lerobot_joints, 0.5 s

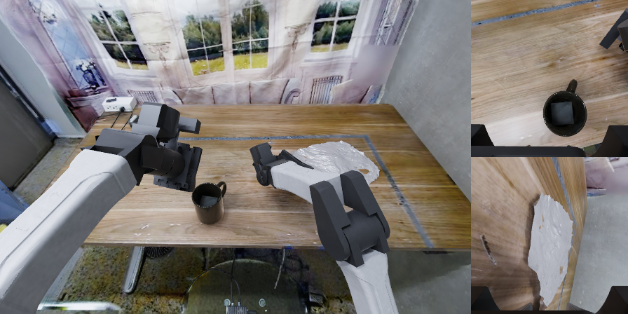R joints 22 139 101 -19 60 -36, 518 -214 61, 58 -70 -41, 25 -33 91, 42. L joints -14 91 87 -52 1 0, 364 158 204, 55 -15 -82, -25 -97 1, 43. Camera 41 21 657, 68 2 -73, 1 -100 -2
{"right_j1.pos": 21.8, "right_j2.pos": 139.1, "right_j3.pos": 101.1, "right_j4.pos": -19.0, "right_j5.pos": 60.2, "right_j6.pos": -36.1, "right_grip.pos": 56, "left_j1.pos": -13.9, "left_j2.pos": 91.3, "left_j3.pos": 87.2, "left_j4.pos": -51.6, "left_j5.pos": 0.5, "left_j6.pos": 0.1, "left_grip.pos": 59}

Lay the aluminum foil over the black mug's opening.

{"right_j1.pos": 20.6, "right_j2.pos": 143.5, "right_j3.pos": 104.2, "right_j4.pos": -23.3, "right_j5.pos": 62.0, "right_j6.pos": -30.7, "right_grip.pos": 54, "left_j1.pos": -12.4, "left_j2.pos": 88.1, "left_j3.pos": 86.1, "left_j4.pos": -53.6, "left_j5.pos": 1.7, "left_j6.pos": 2.8, "left_grip.pos": 64}
